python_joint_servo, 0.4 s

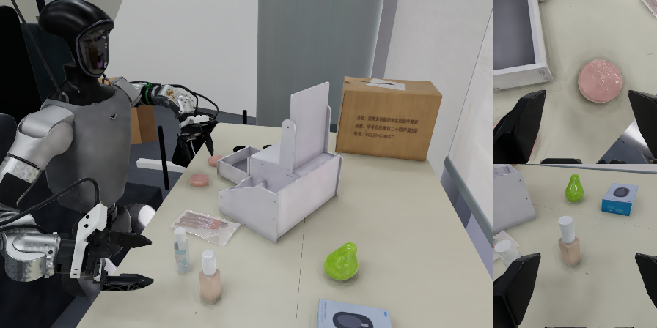R joints 3 -49 -35 -2 38 33 59, 283 -288 144, 81 50 -31, 50 -86 -7, 80. L joints 43 59 43 -42 -42 45 -45, 168 219 69, 51 -46 -73, -63 -78 5, 69. Camera 561 -673 566, -24 85 -48, 96 27 0
right.servo_j([0.060, -0.853, -0.612, -0.043, 0.661, 0.573, 1.023])
right.gripper.move(0.080)
left.servo_j([0.750, 1.023, 0.754, -0.734, -0.728, 0.784, -0.787])
left.gripper.move(0.069)

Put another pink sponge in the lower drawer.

left.servo_j([0.773, 1.079, 0.720, -0.836, -0.690, 0.839, -0.746])
left.gripper.move(0.075)
